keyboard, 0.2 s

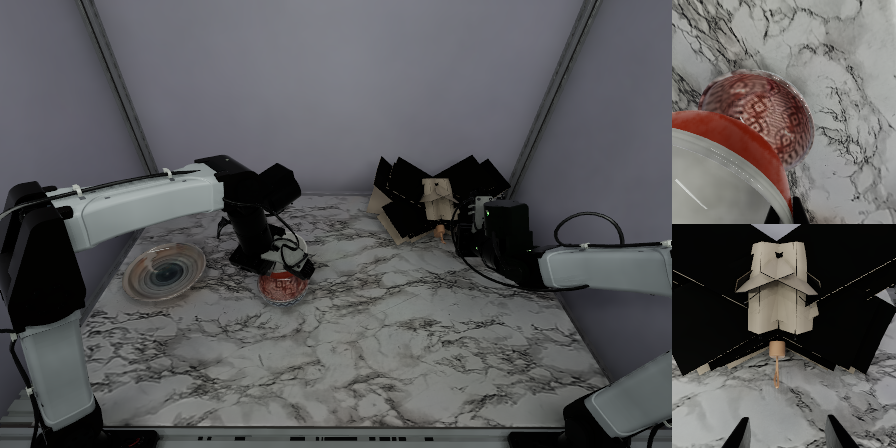R 313 519 588, -2 46 89, 100 0 2, 44. L -135 518 463, 6 99 16, -38 17 -91, 7. Camera 657, 1 65 76, 100 -1 0

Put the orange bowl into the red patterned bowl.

L> d2 f24 s4 x7
